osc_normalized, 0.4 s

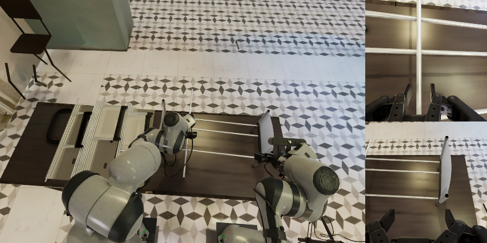R 350 -343 390, 49 -2 -87, -1 -100 2, 90. L 508 10 160, 20 -23 -95, -5 -97 23, 37. Camera 65 35 1175, 48 1 -88, 6 -100 2

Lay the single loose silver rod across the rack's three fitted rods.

[0.000, 0.000, 0.000, 0.000, 0.000, 0.000, -1.00, -0.054, 0.002, 0.339, -0.006, -0.005, 0.005, 0.15]
